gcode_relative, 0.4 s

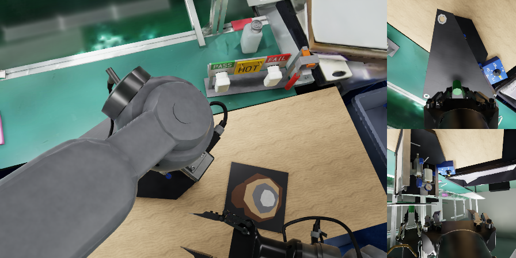R 314 111 268, 0 97 -26, -100 0 0, 59. L 477 271 259, 15 37 -92, -93 37 0, 21. Camera 363 114 768, 28 7 -96, 23 -97 0

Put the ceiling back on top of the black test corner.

T1 G91 G1 X0.0 Y0.0 Z0.0 A0.0 B0.0 C0.0 S59.7
T2 G91 G1 X-11.7 Y1.8 Z-17.1 A0.3 B-0.2 C1.6 S0.0
